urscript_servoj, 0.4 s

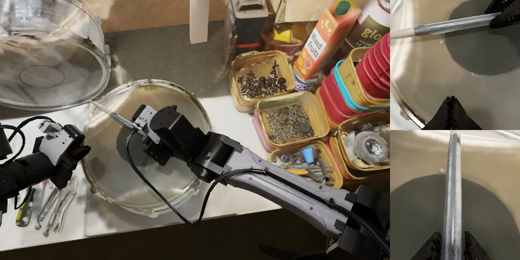R joints 49 121 102 -20 -1 -1, 388 141 163, 50 59 -63, 77 -64 0, 22. L joints 13 85 74 -52 39 54, 355 284 201, 47 -54 -70, -77 -64 -3, 3. Camera 149 53 750, 37 -5 -93, -14 -99 0
servoj([0.8543, 2.1078, 1.7753, -0.3484, -0.0162, -0.0153]) # right
rq_move(196) # right
servoj([0.2265, 1.4922, 1.2940, -0.9157, 0.6733, 0.9419]) # left
rq_move(247) # left

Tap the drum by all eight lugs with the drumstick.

servoj([0.8423, 2.1242, 1.9490, -0.5608, -0.0210, -0.0257]) # right
rq_move(106) # right
servoj([0.2837, 1.5089, 1.5038, -1.1470, 0.6755, 0.9356]) # left
rq_move(160) # left
